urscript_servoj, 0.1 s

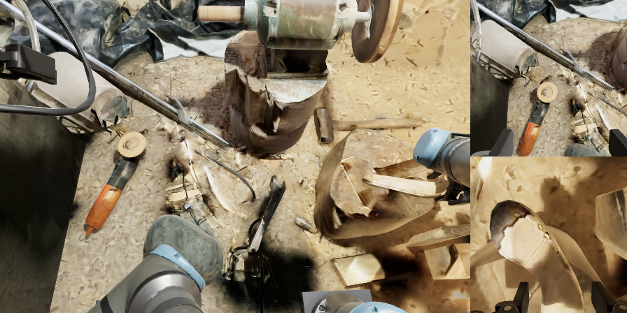R joints -119 -104 -128 -39 92 62, 325 -567 203, -1 0 -100, -100 2 1, 62. L joints -47 -54 -110 -85 73 41, 375 299 620, 48 1 -88, -3 -100 -3, 88. Camera 79 4 942, 44 -2 -90, -4 -100 1
servoj([-2.0754, -1.8096, -2.2314, -0.6744, 1.5989, 1.0778]) # right
rq_move(76) # right
servoj([-0.8183, -0.9370, -1.9136, -1.4775, 1.2740, 0.7219]) # left
rq_move(0) # left

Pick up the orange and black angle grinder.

servoj([-2.0674, -1.7381, -2.2231, -0.7443, 1.6021, 1.0830]) # right
rq_move(64) # right
